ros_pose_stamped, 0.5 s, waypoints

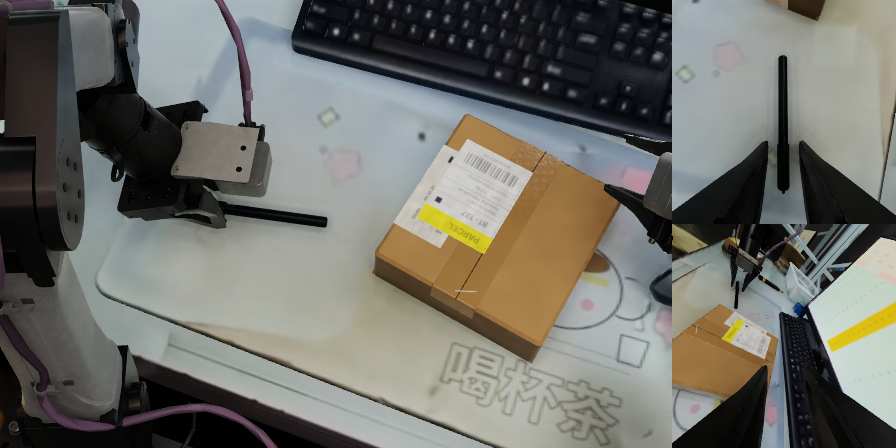R 332 -87 156, 28 91 -31, 79 -3 62, 36. L 252 246 20, 9 -47 -88, -98 -20 1, 31. Camera -107 -2 881, 40 15 -91, 34 -94 0
right_pose: {position: {x: 0.3324, y: -0.0868, z: 0.1556}, orientation: {x: -0.443, y: -0.677, z: -0.564, w: 0.165}}
right_gripper: {position: 0.0359}
left_pose: {position: {x: 0.2521, y: 0.2463, z: 0.0198}, orientation: {x: 0.751, y: -0.611, z: 0.191, w: 0.160}}
left_gripper: {position: 0.0310}

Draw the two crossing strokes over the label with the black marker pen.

right_gripper: {position: 0.0358}
left_pose: {position: {x: 0.2509, y: 0.2415, z: 0.0742}, orientation: {x: 0.749, y: -0.604, z: 0.207, w: 0.175}}
left_gripper: {position: 0.0477}
